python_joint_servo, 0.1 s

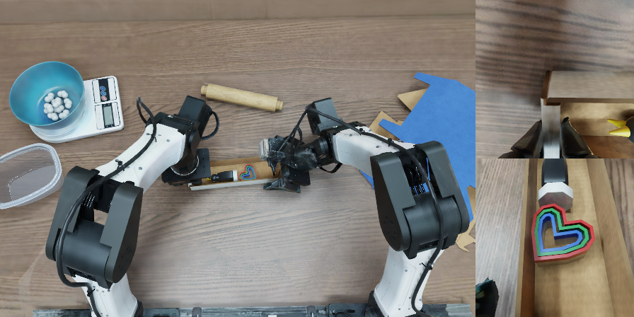R joints 16 117 62 -24 -47 -72, 324 -42 27, -7 74 -67, 100 5 -5, 74. L joints -20 111 69 -49 0 -25, 313 135 27, -1 1 -100, 8 -100 -1, 9. Camera 26 22 900, 36 0 -93, -2 -100 -1
right.servo_j([0.271, 2.034, 1.075, -0.420, -0.825, -1.263])
right.gripper.move(0.074)
left.servo_j([-0.346, 1.934, 1.207, -0.861, 0.003, -0.431])
left.gripper.move(0.009)

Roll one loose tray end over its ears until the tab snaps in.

right.servo_j([0.174, 1.969, 1.251, -0.777, -0.784, -1.481])
left.servo_j([-0.343, 1.933, 1.203, -0.858, 0.010, -0.429])
left.gripper.move(0.003)
